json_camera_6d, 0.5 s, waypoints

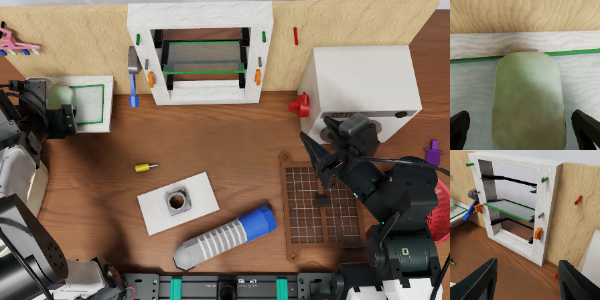R 160 -34 661, -54 -71 46, 83 -52 18, 48. L -388 -92 871, 1 -46 89, 100 -1 -1, 83. Camera 914, 0 -33 -94
{"right": {"position": [0.160, -0.034, 0.661], "rotation": [-0.112, -0.481, -0.870, 0.835, -0.520, 0.180], "gripper": 0.048}, "left": {"position": [-0.388, -0.092, 0.871], "rotation": [-0.012, -0.889, -0.457, 1.000, -0.007, -0.012], "gripper": 0.083}}

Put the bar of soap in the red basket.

{"right": {"position": [0.160, -0.034, 0.661], "rotation": [-0.111, -0.482, -0.869, 0.834, -0.521, 0.182], "gripper": 0.047}, "left": {"position": [-0.385, -0.093, 0.872], "rotation": [0.000, -0.893, -0.450, 1.000, 0.001, -0.002], "gripper": 0.083}}
